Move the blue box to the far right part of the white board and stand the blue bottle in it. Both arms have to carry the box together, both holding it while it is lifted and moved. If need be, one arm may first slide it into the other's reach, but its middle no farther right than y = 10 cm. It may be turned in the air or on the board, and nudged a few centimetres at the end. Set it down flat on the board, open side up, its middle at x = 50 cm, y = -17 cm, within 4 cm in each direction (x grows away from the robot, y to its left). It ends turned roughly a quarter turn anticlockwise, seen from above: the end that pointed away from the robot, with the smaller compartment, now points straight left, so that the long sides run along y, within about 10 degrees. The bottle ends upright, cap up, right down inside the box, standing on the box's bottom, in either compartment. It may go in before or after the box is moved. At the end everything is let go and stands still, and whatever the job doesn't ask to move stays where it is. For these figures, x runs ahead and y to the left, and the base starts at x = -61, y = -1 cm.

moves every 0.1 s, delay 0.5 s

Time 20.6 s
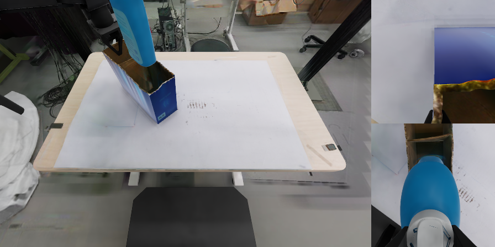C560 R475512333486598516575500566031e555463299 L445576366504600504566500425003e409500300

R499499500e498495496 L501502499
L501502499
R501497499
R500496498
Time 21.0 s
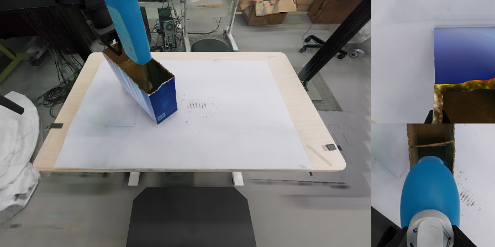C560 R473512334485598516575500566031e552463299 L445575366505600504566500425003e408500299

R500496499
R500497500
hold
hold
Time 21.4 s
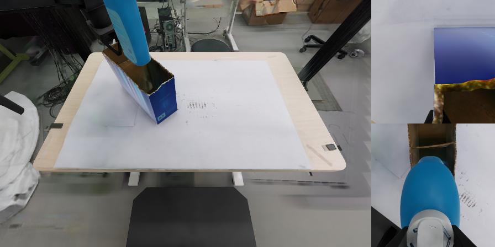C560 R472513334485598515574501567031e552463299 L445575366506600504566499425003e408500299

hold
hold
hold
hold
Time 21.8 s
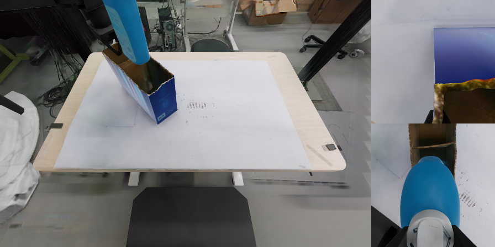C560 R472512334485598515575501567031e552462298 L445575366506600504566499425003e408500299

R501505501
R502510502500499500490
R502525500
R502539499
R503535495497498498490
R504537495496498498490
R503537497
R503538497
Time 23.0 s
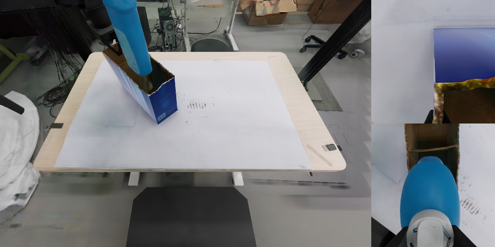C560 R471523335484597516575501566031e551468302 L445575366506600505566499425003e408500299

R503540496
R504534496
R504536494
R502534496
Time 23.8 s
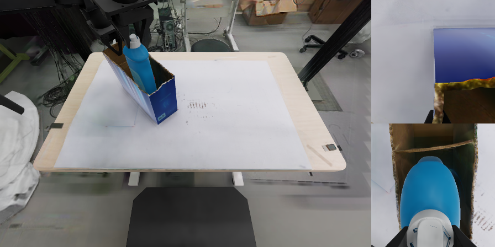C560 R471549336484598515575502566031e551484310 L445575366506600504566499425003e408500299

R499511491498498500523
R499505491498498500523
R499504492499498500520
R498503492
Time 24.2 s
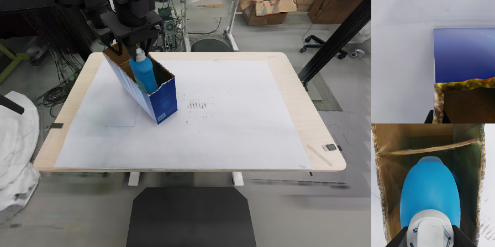C560 R472558337485597517575501566031e550490312 L445575366506600504566499425003e408500299

R498503492
R498504492
R499503493
R501499495
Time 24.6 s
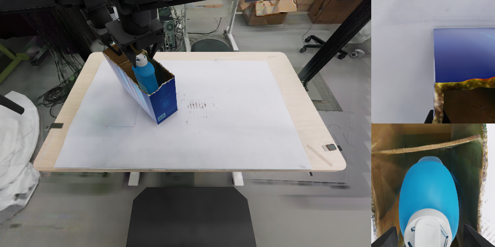C560 R472561337486598516576500565051e550493313 L445575366506600504566499425003e408500299

R503495494
R512491489
R519490484
R517490491
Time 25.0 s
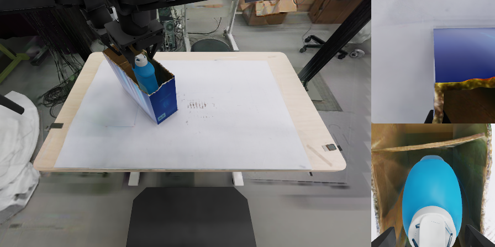C560 R472561336485598516575500566052e550493313 L445575366506600504566499425003e408500299

R518493501499500500492e520499500
R518497506498501500492e519502501
R521499511499502500495
R515500508
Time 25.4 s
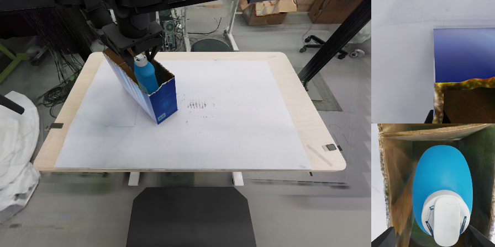C560 R473560331486598515574500567052e552493313 L445575366506600505566499425003e408500299

R511501506500501499491
R511502507499501499491
R513502509
R514502512
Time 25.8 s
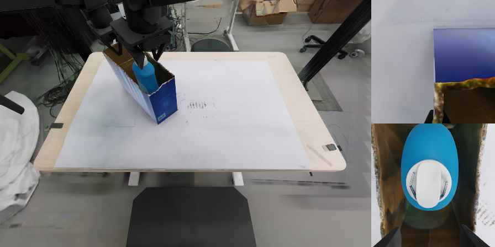C560 R479558331486598514574501568044e558491313 L445575366506600505566499425003e408500299

R514502512
R514502512
R514503512
R511503510
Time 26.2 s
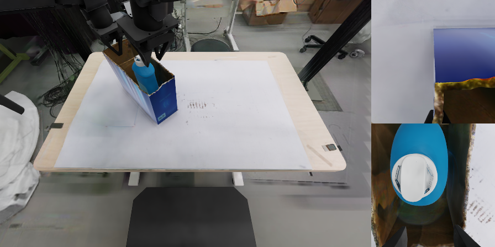C560 R481557331486598513573502568035e560491313 L445575366507600505566499425003e408500299

R510503509500503498500
R509503508
R508503509
R507502509
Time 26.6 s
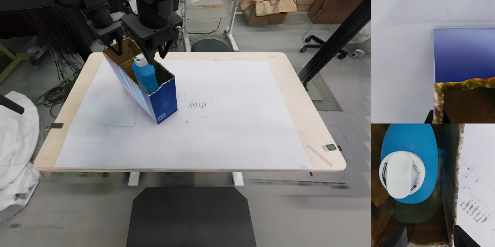C560 R483557333485598512573503569035e563491313 L445575366507600505566499425003e408500299

R507502509
R506501507
R505500505
R502500503
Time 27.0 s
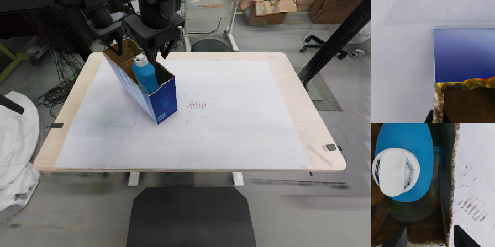C560 R484557333486598512573502569035e563491313 L445575366507600505566499425003e408500299

R501499502
hold
hold
hold
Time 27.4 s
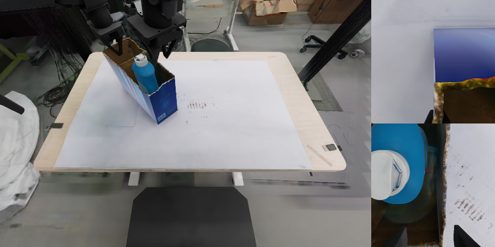C560 R485558334487598512574502567035e564491313 L445575366507600505566499425003e408500299

R501503501
R502507502
R503517502
R502526502
R501533498497500500494
R501535496497500500494
R500529496498500500495
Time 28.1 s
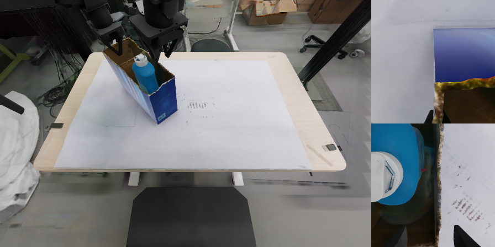C560 R486558335487598513574501567035e564492313 L445575366507600505566499425003e408500299

R499523496
R498518496
R498514495
R497510495498499500471
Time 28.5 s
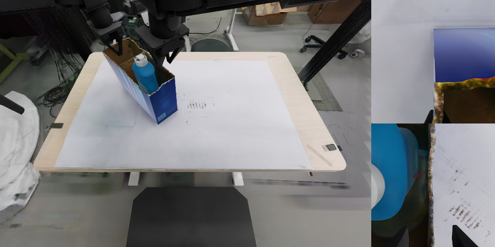C560 R487565337487598514574500567031e564495314 L445575366507600505566499425003e408500299

R497509495498499500471
R497508495498499500487
R498508496
R498507496
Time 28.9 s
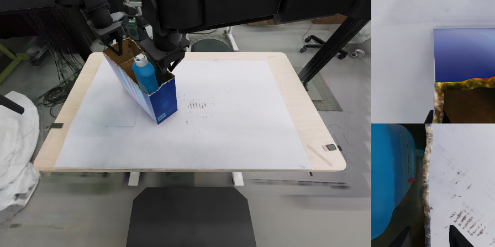C560 R487571337487598514575500567028e564499315 L445575366507600505566499425003e408500299

R498507496
R498504496 L499496500
R499500496 L499493500
R498490497 L499483500
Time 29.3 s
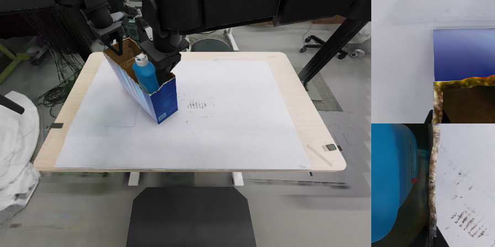C560 R487572337487598514574500567003e564500315 L445576366507600505566499425003e408500299

R498480497e504494498 L499472501
R497471498e504489497 L499463504
R496466501502500502497 L497455508504499500497
R497469503503500502497 L498458509505499499497e501473493
R498475502502500502497 L499466508505499499497e503476494
R498485499 L499475506503500500497
R500489500 L500481506
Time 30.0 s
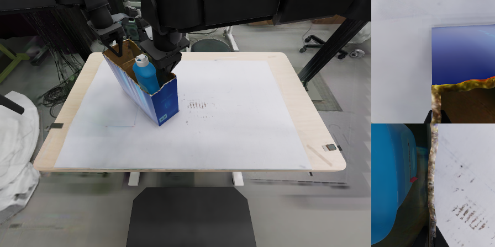C560 R488570335489599510574501567003e564499315 L445575364505600500565497424004e408500299

R500490500 L499482507503499500497
R500490500 L498482507504499500497
R500490500 L498482507504499499497
R500490500 L498482507503499500497
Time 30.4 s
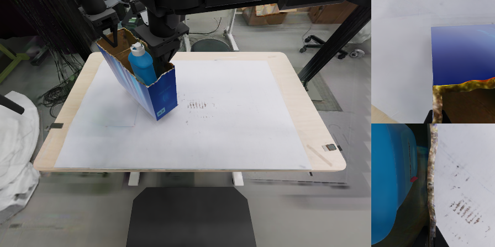C560 R487563336489599512574500567003e564496314 L445567364506600502566498425004e408494298

R500492500 L500484506
R501496500 L499490505
L499495504
L499496503
L499497502
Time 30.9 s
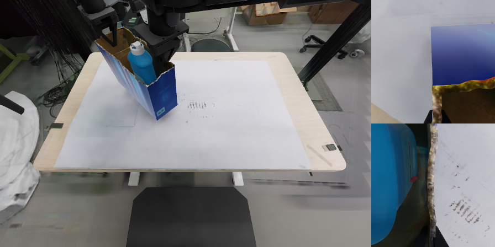C560 R487562336489599512574500567003e564495314 L444566364505600502566498425004e408494297

L499497502
L498498502
L499499501
hold
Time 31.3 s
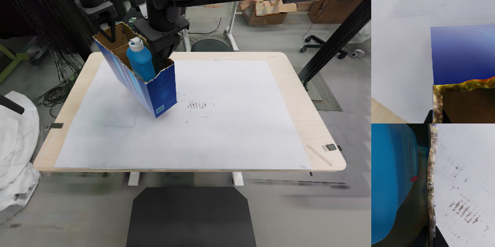C560 R487560336487598513574501567003e565494314 L445563365505600503566499425004e408492297

hold
R504501501 L501499500
R507501502500498500497 L504500500501498500497
R516501504500496500497 L511500499501496500497
R523501506500494499497 L518501496500496500497
R530501507500492499497 L525502494499495500497
R534502509501491499497 L528502494499493500497
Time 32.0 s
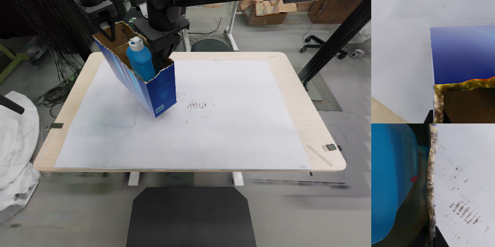C560 R487560337487598513574501567003e566494314 L445563365505600504566499425004e408492297

R527502506502493499497 L522502495500495500497
R527502506502493498497 L522502495500496500497
R530501509502491498497e523494492 L525502494500493499497
R533501511501492498497 L527501495500493500497
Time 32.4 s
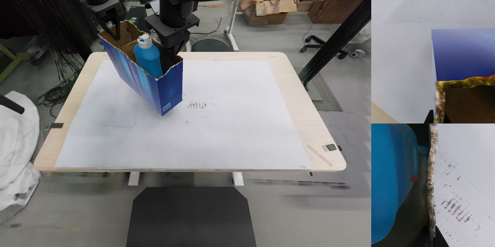C560 R493560339485598511570503571003e573494313 L450562365505600504571500430004e410491298

R533501512501492498497 L526500496500493500497
R533501513501491499497 L528501495501493500497
R531502512501492499497 L527501495501494500497
R531502512501493498497 L527501494500494500497
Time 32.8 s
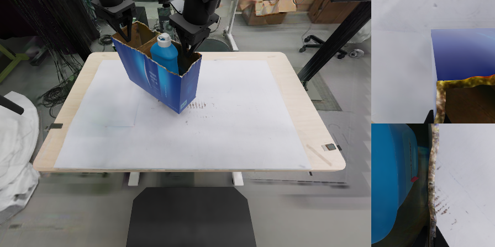C560 R505560342483598510562503578003e584495310 L459562363505600504578499438004e414490300

R532503513501491498497 L529502494500492500497
R530503513501492498497 L528502495500493500497
R532504513501493499497 L528502495500493500497
R533504513501491499497 L531503493500492499497
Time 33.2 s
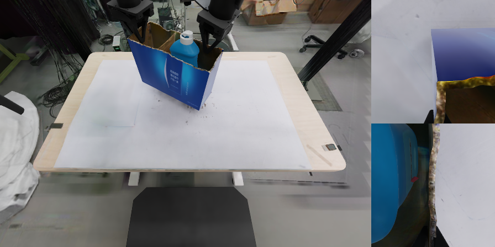C560 R518560346482598508552503585003e594494306 L470562362504600505585499447004e420488303

R530505512501493499497e508498495 L528503494500494500497
R530506513500494499497e505498496 L529505493500494500497
R534505513500491497497 L533505492500492499497
R531504513501493497497 L530504495500494499497
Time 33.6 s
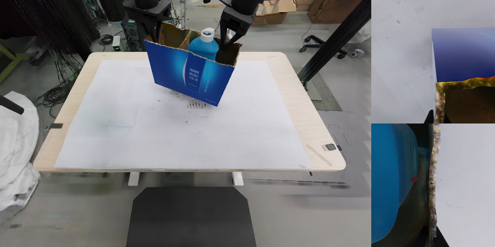C560 R531559350481598506541502591003e602494303 L480562360503600505591500458004e427488306

R532505514501494498497 L531505495500494499497e519516510
R534507514500491498497 L535506494499491499497e523519511
R532508513500494497496 L532507495499493498497
R530508513500495498496 L531506495499493499497
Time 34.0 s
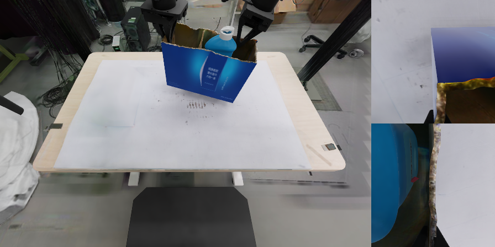C560 R542560354479598505529502596004e606494300 L491561358501600506595500470004e435487308

R532508513499492498496 L535506492499492499497
R525509511499495498496 L525507496500495499497
R520510511500497498496 L520507498500495499497e515516505
R518510510500494498497 L521507495498494499497e517517505
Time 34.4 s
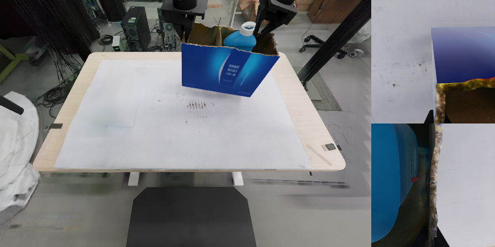C560 R555558358479598504517500599004e608495299 L503561356501600507598501481004e445490311

R520513511500496497497 L522513496499495499497
R514517509499497498496 L515515497499496500497
R506523506 L507521497
R502527505 L503525498
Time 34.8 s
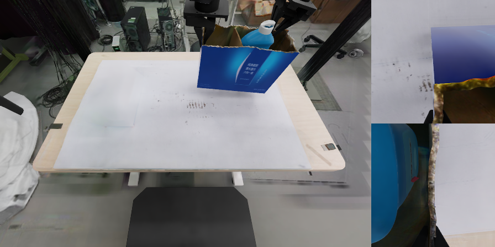C560 R565559362479598502508500600003e609496299 L515561354500600507599501490004e456492313

R500528502 L501527497
R500526502 L501525497
R499522502 L501521497
R500519502 L501518497
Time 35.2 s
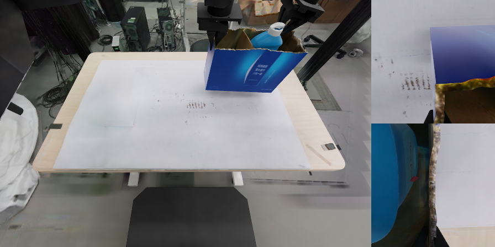C560 R572561364479598501501499600003e608500300 L522563353500600507600501496004e462496314

R500515502 L501514497
R500513502 L501511497
R500512502499500498531 L501510497499500499537
R500512501499500498531 L501510497499500499537
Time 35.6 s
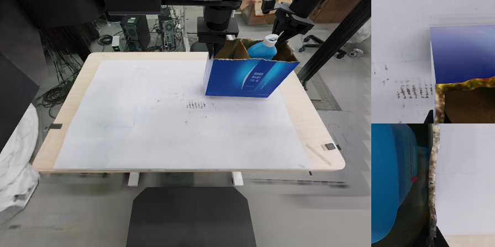C560 R572569364479598501501499600003e608505301 L522571353500600507600501497004e462501315

R497510500499500498523 L500510496499500500528
R495509499 L499510496499500500508
R493508498 L500510496
R494508498 L500510496
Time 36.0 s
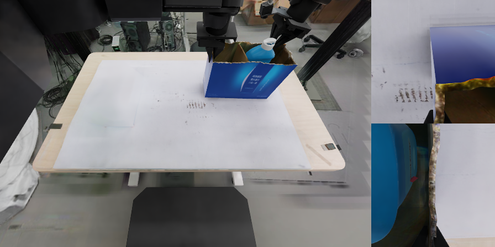C560 R572571365479598501501499600007e609507301 L522573353500600507600500497008e462503315

R495507499 L499508497
R495499499 L499498499
R495491500 L499490500
R497474501 L500474500
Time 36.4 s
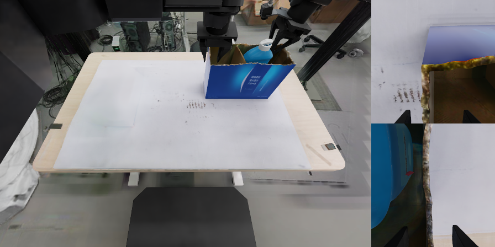C560 R574572365481598502503498600033e609507301 L523573353501600507600499497039e462504315

R500460501 L501459500
R502445505 L501446502
R501443504 L501445500
R502459503 L501459500
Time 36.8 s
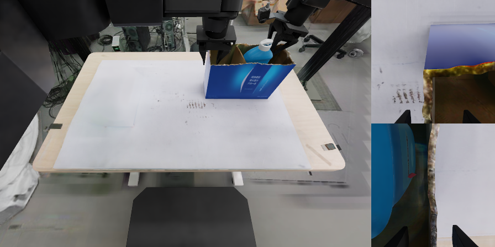C560 R573573365481598501502500600033e608507301 L522575352501600506600500498039e462504315

R504472504 L500472501
R503487502 L501489499
R503493503 L501496499
R502494503e495492500 L500497500
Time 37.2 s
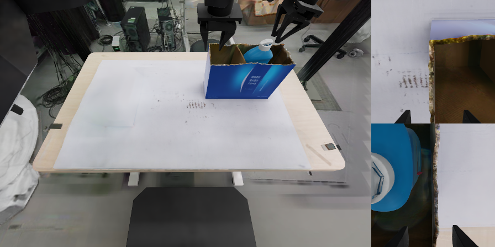C560 R572559364479598499501501600033e607499301 L522560352501600505600499498039e462495314

R502494503 L500497500
R503492503 L500497500
R503493503 L500497500
R502495502 L500498500
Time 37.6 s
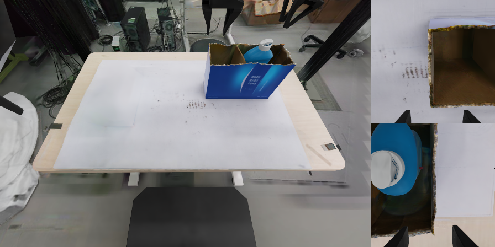C560 R572551364481598500500500600033e604491300 L522551352501600506600499497039e462488312

R501498501
hold
hold
hold
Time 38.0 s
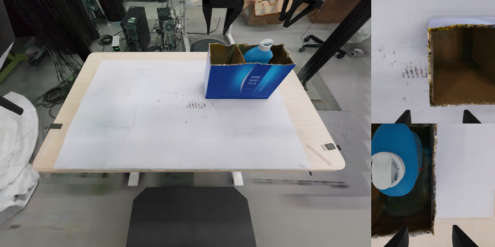C560 R572550364480598500501500600033e603490300 L522551352501600506600499497039e462488312

hold
hold
hold
hold
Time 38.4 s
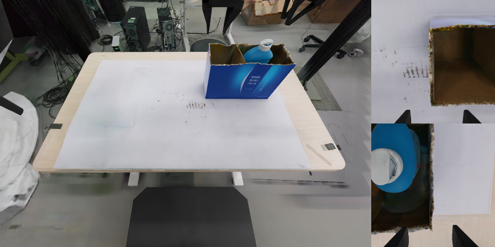C560 R572549365481598501501500600033e603489300 L522550352501600506600499497039e462487311

hold
hold
hold
hold
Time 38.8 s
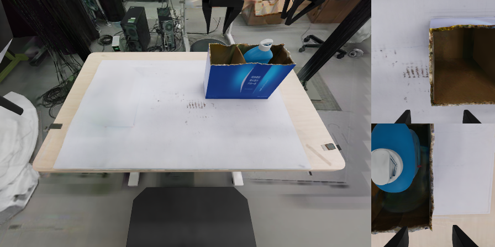C560 R572549365481598501501500600033e603489300 L522550352501600506600499497039e462487311

hold
hold
hold
hold
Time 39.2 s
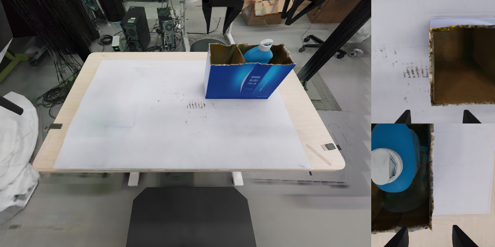C560 R572549365481598501501500600033e603489300 L522550352501600506600499497039e462487311

done
